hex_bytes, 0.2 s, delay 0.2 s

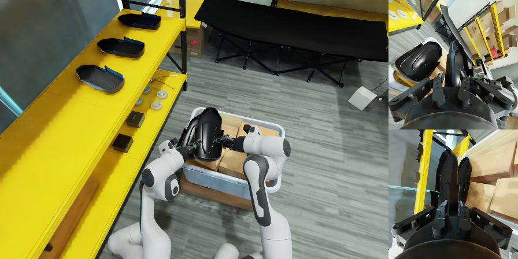R 134 969 596, -69 58 43, 61 79 -7, 29. L 7 966 583, 56 43 71, 63 -78 -3, 42. Camera 1715, 0 82 57, 100 0 0

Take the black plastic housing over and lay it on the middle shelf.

800800800800800800FF08008088068087FA80BFEA
